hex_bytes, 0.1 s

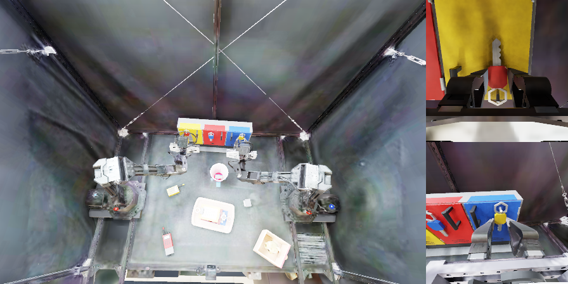R 162 934 473, 7 17 98, 100 0 -7, 28. L -129 935 497, 6 18 98, -100 -1 7, 27. Camera 1139, 1 90 44, 100 -1 0

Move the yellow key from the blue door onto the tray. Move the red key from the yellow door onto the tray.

8037FC7F9800800800FFF8037FD7F0800800800FFF
